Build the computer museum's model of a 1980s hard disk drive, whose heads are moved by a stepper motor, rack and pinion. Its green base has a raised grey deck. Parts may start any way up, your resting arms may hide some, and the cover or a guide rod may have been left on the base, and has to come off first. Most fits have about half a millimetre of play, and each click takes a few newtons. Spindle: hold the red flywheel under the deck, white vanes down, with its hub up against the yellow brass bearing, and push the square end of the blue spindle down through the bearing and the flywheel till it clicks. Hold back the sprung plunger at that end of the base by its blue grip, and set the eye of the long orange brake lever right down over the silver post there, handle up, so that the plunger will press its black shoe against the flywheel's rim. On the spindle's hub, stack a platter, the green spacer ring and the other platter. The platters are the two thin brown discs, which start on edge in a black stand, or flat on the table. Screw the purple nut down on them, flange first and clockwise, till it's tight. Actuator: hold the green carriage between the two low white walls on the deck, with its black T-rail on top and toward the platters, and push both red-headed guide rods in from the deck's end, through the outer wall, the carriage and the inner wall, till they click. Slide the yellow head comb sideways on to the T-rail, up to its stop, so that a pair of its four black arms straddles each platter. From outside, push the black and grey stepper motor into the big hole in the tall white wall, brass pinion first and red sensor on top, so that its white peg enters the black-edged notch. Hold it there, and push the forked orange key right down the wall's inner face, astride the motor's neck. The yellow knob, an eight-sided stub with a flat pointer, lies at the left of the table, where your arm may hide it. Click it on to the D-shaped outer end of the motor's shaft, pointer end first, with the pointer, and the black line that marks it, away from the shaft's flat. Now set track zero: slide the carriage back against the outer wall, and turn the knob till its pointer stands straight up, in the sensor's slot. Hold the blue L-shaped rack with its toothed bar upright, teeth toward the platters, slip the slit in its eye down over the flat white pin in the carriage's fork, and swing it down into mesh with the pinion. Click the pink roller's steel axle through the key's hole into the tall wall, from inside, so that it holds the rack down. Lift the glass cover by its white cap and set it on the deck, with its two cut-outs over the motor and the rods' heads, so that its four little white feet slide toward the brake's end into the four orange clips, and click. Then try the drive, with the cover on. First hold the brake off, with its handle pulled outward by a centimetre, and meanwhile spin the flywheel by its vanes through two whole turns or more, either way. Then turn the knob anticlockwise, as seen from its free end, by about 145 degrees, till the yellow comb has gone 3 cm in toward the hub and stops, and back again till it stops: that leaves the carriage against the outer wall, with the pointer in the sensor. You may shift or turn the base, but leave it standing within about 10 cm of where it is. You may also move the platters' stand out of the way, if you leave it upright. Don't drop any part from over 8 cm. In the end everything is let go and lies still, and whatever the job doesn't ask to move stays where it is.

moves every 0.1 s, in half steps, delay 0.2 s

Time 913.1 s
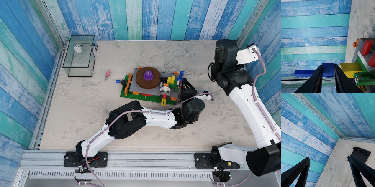C560 R593649386558526577546568443068 L547693377497502600497600498019

L488518495505494490490
L490512497504494492490
L490514497504494492490
L490516497504494492490
L490518497504494492490
